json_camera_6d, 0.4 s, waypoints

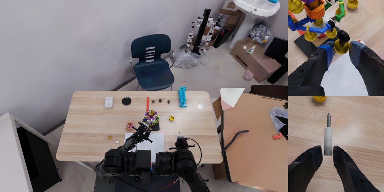R 253 296 1174, 5 -47 88, 98 -16 -15, 9. L 35 224 1156, 57 -30 76, 77 52 -37, 19. Camera 1249, -2 -53 -85
{"right": {"position": [0.253, 0.296, 1.174], "rotation": [-0.212, -0.866, -0.454, 0.976, -0.162, -0.147], "gripper": 0.009}, "left": {"position": [0.035, 0.224, 1.156], "rotation": [0.288, -0.797, -0.531, 0.770, 0.523, -0.365], "gripper": 0.019}}

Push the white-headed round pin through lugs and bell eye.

{"right": {"position": [0.231, 0.270, 1.168], "rotation": [-0.404, -0.748, -0.527, 0.904, -0.414, -0.107], "gripper": 0.000}, "left": {"position": [0.057, 0.216, 1.151], "rotation": [0.320, -0.786, -0.530, 0.746, 0.553, -0.370], "gripper": 0.000}}
